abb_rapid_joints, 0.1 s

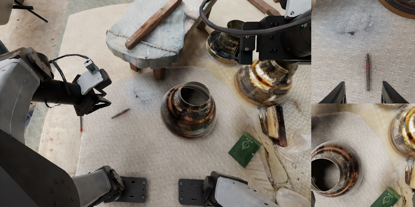R joints -13 77 100 -86 -6 -12, 270 -196 334, 46 -1 -89, 0 -100 1, 98. L joints 32 84 62 -68 36 89, 256 190 152, 31 -50 -81, -84 -54 1, 37. Camera 36 6 579, 44 4 -90, 4 -100 -3
T_ROB_R: MoveAbsJ [-12.6,77.3,100.3,-86.2,-5.5,-11.6], vmax, fine, tool0;
T_ROB_R: g_MoveTo 98.2;
T_ROB_L: MoveAbsJ [32.1,83.7,61.5,-68.1,36.4,89.0], vmax, fine, tool0;
T_ROB_L: g_MoveTo 37.0;

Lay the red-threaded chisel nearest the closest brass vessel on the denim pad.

T_ROB_L: MoveAbsJ [34.5,83.8,58.3,-67.0,34.7,93.0], vmax, fine, tool0;
T_ROB_L: g_MoveTo 35.8;
